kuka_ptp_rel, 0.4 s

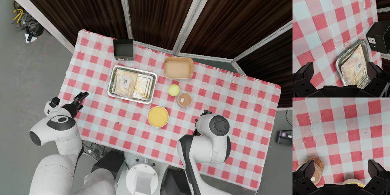R joints 3 -9 12 -143 2 134 68, 438 -133 198, 0 -1 -100, -99 15 0, 85. L joints 42 -11 -11 -158 -84 150 -10, 397 439 154, 61 -19 -77, 73 -25 64, 85. Camera 379 113 1309, 10 3 -99, 29 -96 0

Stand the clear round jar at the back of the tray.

R: PTP_REL {A1 4.07, A2 16.83, A3 -0.32, A4 14.35, A5 -5.21, A6 2.20, A7 12.32}
L: PTP_REL {A1 -0.25, A2 0.07, A3 -0.15, A4 -0.01, A5 -0.74, A6 0.42, A7 0.40}
L: GRIP(85.0)
